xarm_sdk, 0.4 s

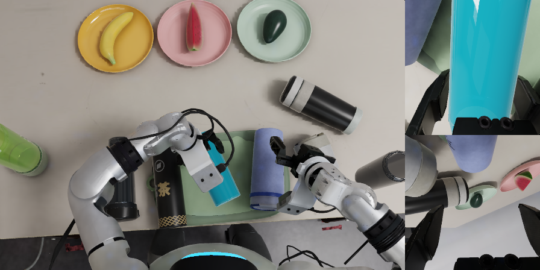R 274 -171 150, 63 18 -76, 16 92 35, 82. L 263 1 75, -11 -37 -92, -39 87 -30, 65. Camera 76 16 939, 27 0 -96, -1 -100 0
right.set_servo_cartesian([273.7, -170.8, 149.8, 154.9, 33.4, 155.9])
right.set_gripper_position(845)
left.set_servo_cartesian([263.2, 1.2, 74.9, -161.9, -14.1, -160.1])
left.set_gripper_position(667)

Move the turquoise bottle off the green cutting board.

right.set_servo_cartesian([216.0, -151.0, 114.2, 167.6, 10.4, 172.0])
right.set_gripper_position(847)
left.set_servo_cartesian([263.1, 1.2, 74.9, -161.8, -14.1, -160.1])
left.set_gripper_position(246)
